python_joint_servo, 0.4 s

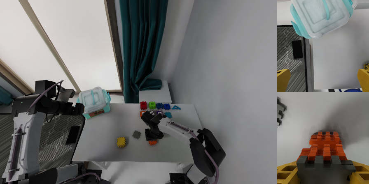R joints 41 98 66 -56 0 29, 226 -108 65, 1 2 -100, 21 -98 -2, 44. L joints 12 76 98 -84 6 12, 274 352 320, 49 0 -87, -2 -100 -2, 94. Camera -56 -26 840, 67 3 -75, 4 -100 -1
right.servo_j([0.719, 1.717, 1.149, -0.983, -0.006, 0.512])
right.gripper.move(0.044)
left.servo_j([0.204, 1.326, 1.718, -1.460, 0.101, 0.210])
left.gripper.move(0.094)

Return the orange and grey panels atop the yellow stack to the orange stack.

right.servo_j([0.718, 1.739, 1.123, -0.960, -0.006, 0.502])
right.gripper.move(0.040)
